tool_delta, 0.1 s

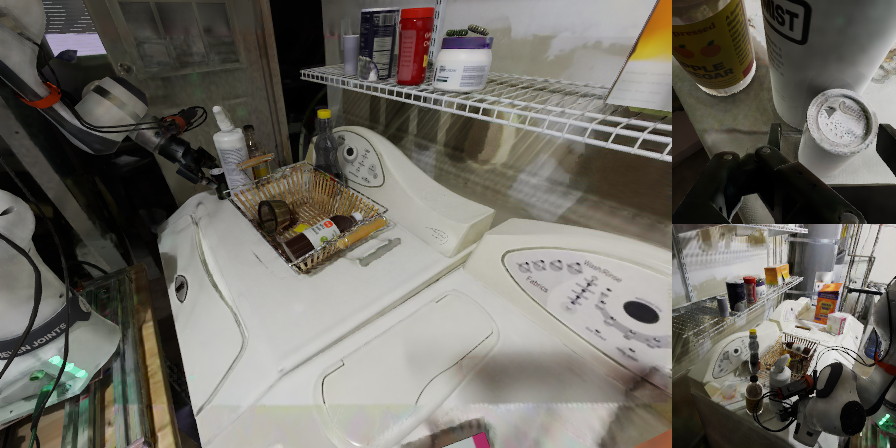R -371 379 739, 65 76 2, 0 2 -100, 70. Camera 437, -3 60 80, 100 4 0

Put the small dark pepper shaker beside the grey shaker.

R501498500500500501460
